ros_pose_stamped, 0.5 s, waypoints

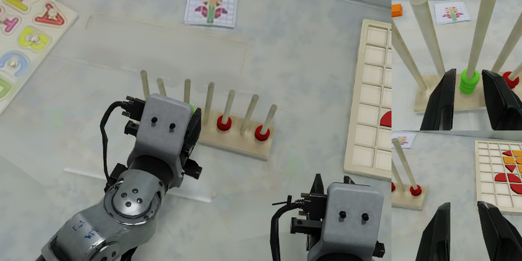R 318 -129 88, 90 12 -42, 13 -99 0, 25. L 381 56 44, 90 -11 -41, -13 -99 -1, 26. Camera 117 -24 711, 34 9 -94, 24 -97 0
right_pose: {position: {x: 0.3184, y: -0.1294, z: 0.0882}, orientation: {x: -0.841, y: -0.056, z: -0.537, w: 0.034}}
right_gripper: {position: 0.0248}
left_pose: {position: {x: 0.3807, y: 0.0562, z: 0.0445}, orientation: {x: 0.839, y: -0.056, z: 0.541, w: 0.029}}
left_gripper: {position: 0.0255}

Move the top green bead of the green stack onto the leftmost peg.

right_pose: {position: {x: 0.3185, y: -0.1294, z: 0.0882}, orientation: {x: -0.841, y: -0.055, z: -0.537, w: 0.034}}
right_gripper: {position: 0.0244}
left_pose: {position: {x: 0.3810, y: 0.0559, z: 0.0433}, orientation: {x: 0.838, y: -0.059, z: 0.541, w: 0.029}}
left_gripper: {position: 0.0108}
